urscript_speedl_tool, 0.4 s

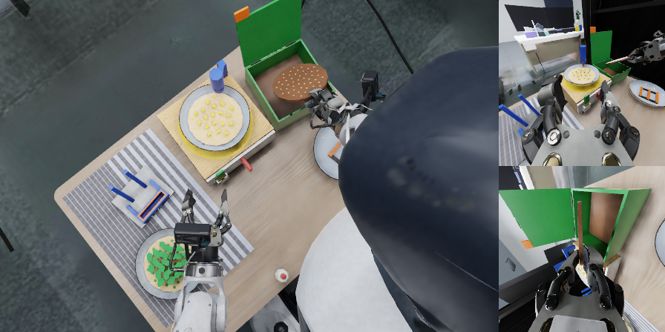R 155 960 376, -40 58 71, 30 81 -50, 7. L -90 901 125, 2 0 100, 100 0 -2, 63. Camera 1134, 0 98 20, 100 0 0

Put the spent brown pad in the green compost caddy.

speedl(in_tool([-0.002, -0.015, 0.097, -0.09, 0.00, 0.00]), a=5) # right
rq_move(255) # right
speedl(in_tool([0.000, 0.000, 0.000, 0.00, 0.00, 0.00]), a=5) # left
rq_move(120) # left
